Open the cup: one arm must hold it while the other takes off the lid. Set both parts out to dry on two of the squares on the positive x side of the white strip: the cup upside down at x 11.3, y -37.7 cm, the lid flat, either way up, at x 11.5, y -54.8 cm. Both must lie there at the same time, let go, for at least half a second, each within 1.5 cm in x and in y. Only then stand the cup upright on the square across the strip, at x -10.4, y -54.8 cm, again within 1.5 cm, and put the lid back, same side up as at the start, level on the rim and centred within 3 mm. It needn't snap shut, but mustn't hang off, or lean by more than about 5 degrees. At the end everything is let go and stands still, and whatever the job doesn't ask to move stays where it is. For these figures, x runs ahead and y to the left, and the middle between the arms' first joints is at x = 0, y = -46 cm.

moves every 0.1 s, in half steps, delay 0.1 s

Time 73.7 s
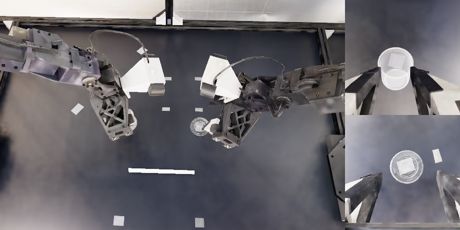C564 R519662330446583516531502595058 L474668331520598504525499403031

R494442470513492541500 L513426474511510454490
R492444467511490541500 L513430470509510455490
R488444467511490543500 L512430468508510453490
R486446465513486541500 L514430466508510453490
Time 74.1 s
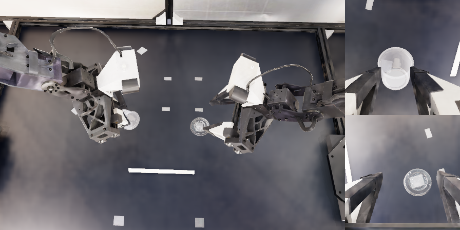C564 R518652325426565520527502596058 L476657327546589508520499402031

R484446464511488541500 L514432466508510453490
R482448464511488541500 L514434462509512455490
R482450464509488541500 L514436464507512455490
R480450464509488541500 L514436462507512455490
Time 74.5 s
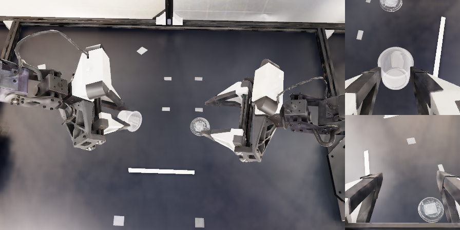C564 R515641319411542517520501598058 L478646321568573509514499401031

R480452464507488541500 L514436462505512455490
R479458462507490541500 L514438462505512455490
R479460462507490539500 L516438462505512455490
R477460462505490540500 L515438460505512455490
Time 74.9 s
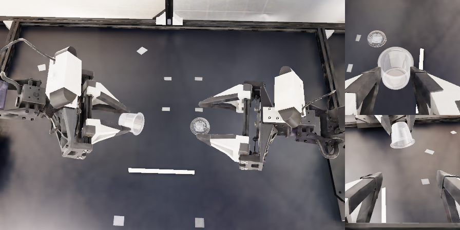C564 R511631313402515513513501599058 L480636314585552506507499400031

R476462467505490540500 L517436458503512455490
R474460467505490540500 L517436460503512455490
R470456467503490542500 L518438462501510456490
R464454468503490544500 L520440463501510456490
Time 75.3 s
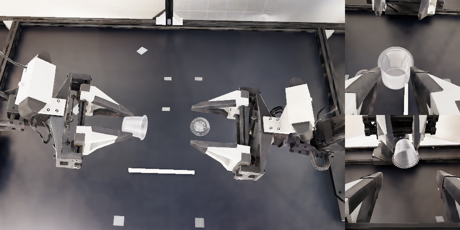C564 R507623307401490507507500600058 L483625307596527500500499400031

R462454470503492544500 L524444465501510458490
R465464478503494542500 L523456475499506460490
R470474483503496542500 L522464483499504458490
R481486492501498528500 L515478490499502472490
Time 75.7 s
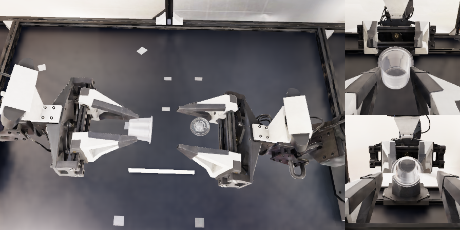C564 R501615303407464502502500600058 L487616302600502495495499400031

R491498495499498512500 L510488497500500486490
R496504497 L506498497
R496506498 L504498500
R496506497 L504498498
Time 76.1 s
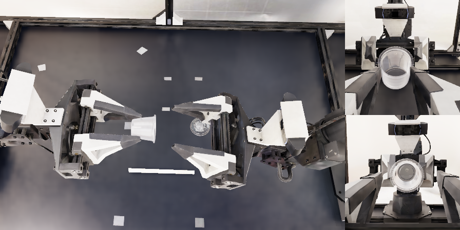C564 R500613303410456502502500600058 L488614302600493495495499400031

R496506497 L504498498
R496504498 L504498498
R498504498 L504498500
L502496500
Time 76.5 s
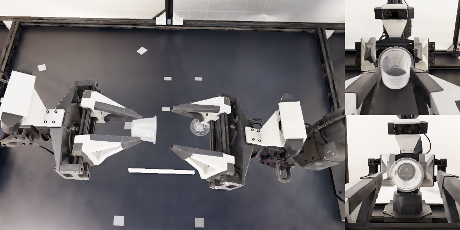C564 R500614302410456501502500600058 L488614301600493495495500400031

hold
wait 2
R488500499
R478500499
R477502497
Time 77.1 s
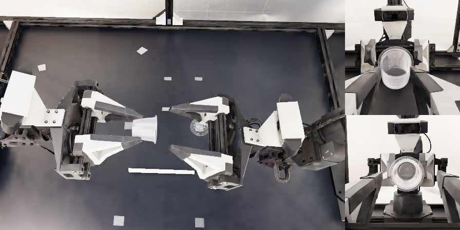C564 R499614302410456501502500600058 L489614301600493495495500400031

R479502496
R482500498
R482502500
R482502502
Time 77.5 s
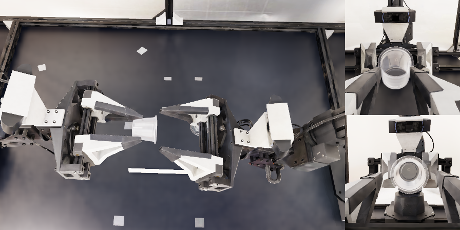C564 R495614302410456501501500600058 L489614301600493495495500400031

R484500502
R482500502
R488500501
R494500501
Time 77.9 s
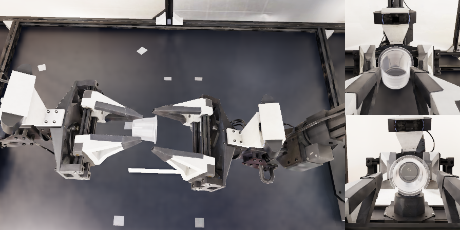C564 R492614302410456501501500600058 L489614301600493495495500400031

hold
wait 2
R500500502502500500492
R500498502502500500492
R500498502502502500484
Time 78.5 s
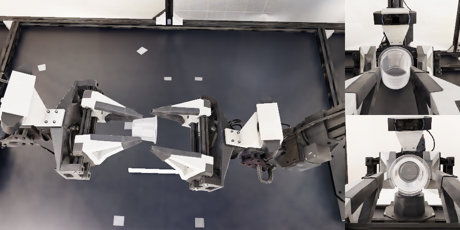C564 R492614302410456501501500600053 L489614301600493495495500400031

R500500502500502500484
R500498502500500502484
R500498502500500502484
R500498500500500500484
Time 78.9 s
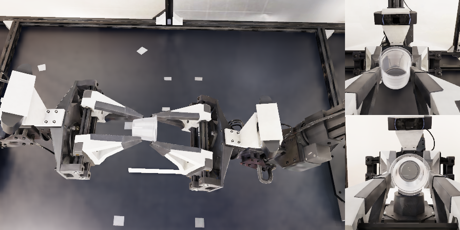C564 R492614302410457501501500600038 L489614301600493495495500400031

R500498502500500500492
R500498500500500500492
R500498502500500500492 L500500500500500500518
L500500500500500500518
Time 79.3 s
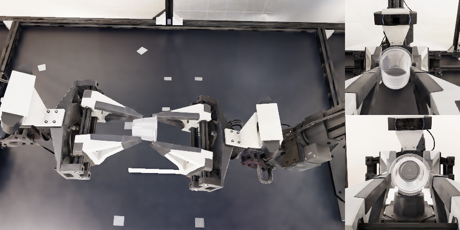C564 R492614302410457501501500600038 L489614301600493495495500400033

L500500500500500500512
hold
hold
hold
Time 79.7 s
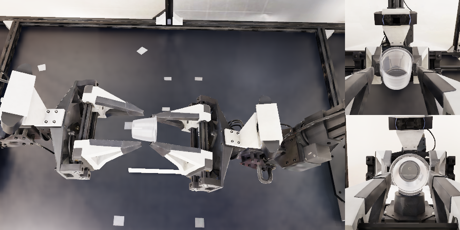C564 R492614302410457501501499600038 L489614301600493495495500400047

hold
R514500496501500488490 L486498502
R526506495499500476490 L470498502
R541524485499496462490 L448498504
R547540474499494454490 L432502504
R546552466500492452490 L424500507
